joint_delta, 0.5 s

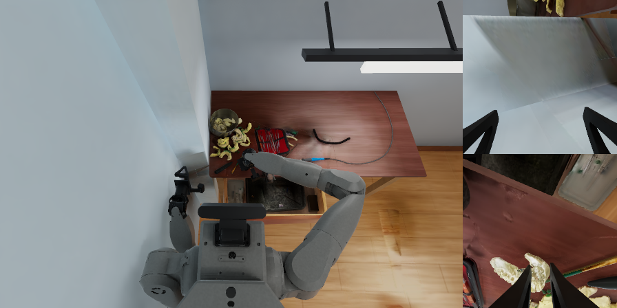R joints -70 -42 92 107 46 42 68, 538 -69 36, 22 2 -98, -40 92 -7, 19. L joints -25 -10 9 -139 -90 -14 46, 443 248 126, 92 -1 -39, -39 1 -92, 89. Camera 5 -11 1278, 43 2 -90, 2 -100 -2

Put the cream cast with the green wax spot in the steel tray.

R497493494521491485510481 L500500500500500500500499
